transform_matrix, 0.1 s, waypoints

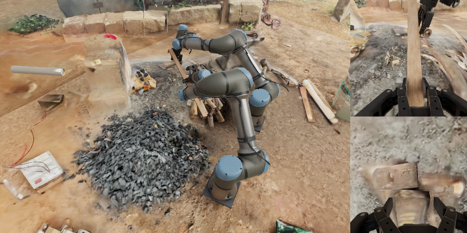R 782 -586 238, 12 19 -97, -87 49 -1, 87. L 550 -360 271, 63 -45 -63, -58 -81 0, 36. Camera -45 898 1289, 34 -61 -71, -87 -49 0
right matrix: -0.479 -0.870 0.118 0.782 -0.848 0.493 0.194 -0.586 -0.227 -0.007 -0.974 0.238; gripper: 0.087
left matrix: 0.514 -0.583 0.629 0.550 -0.371 -0.812 -0.450 -0.360 0.774 -0.002 -0.634 0.271; gripper: 0.036

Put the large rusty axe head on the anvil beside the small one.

right matrix: -0.477 -0.872 0.109 0.782 -0.849 0.489 0.199 -0.585 -0.227 0.002 -0.974 0.231; gripper: 0.088
left matrix: 0.523 -0.583 0.622 0.550 -0.375 -0.812 -0.447 -0.361 0.766 0.000 -0.643 0.270; gripper: 0.000
